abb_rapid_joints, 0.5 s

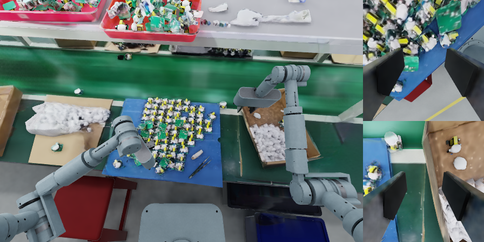R joints 153 -89 -91 -71 0 100 5, 660 -301 114, 20 -2 -98, -8 -100 0, 52. L joints -125 -87 149 -109 -15 111 -11, 428 150 93, -3 -3 -100, -80 -59 4, 60. Base. Head 0 62. Camera 220 -2 815, 47 0 -88, 0 -100 0
T_ROB_R: MoveAbsJ [152.8,-88.6,-91.0,-71.3,0.5,99.6,4.7], vmax, fine, tool0;
T_ROB_R: g_MoveTo 52.5;
T_ROB_L: MoveAbsJ [-125.2,-87.0,149.3,-108.5,-15.2,111.0,-10.7], vmax, fine, tool0;
T_ROB_L: g_MoveTo 59.8;
Set_base [0.0,0.0,0.0];
Set_head [0.0,61.9];

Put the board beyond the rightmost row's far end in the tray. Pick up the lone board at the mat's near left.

T_ROB_R: MoveAbsJ [153.7,-100.3,-94.6,-61.9,-9.4,88.7,19.1], vmax, fine, tool0;
T_ROB_R: g_MoveTo 52.2;
T_ROB_L: MoveAbsJ [-119.3,-71.7,141.0,-119.1,-17.3,107.7,-1.3], vmax, fine, tool0;
T_ROB_L: g_MoveTo 59.5;
Set_base [0.0,0.0,0.1];
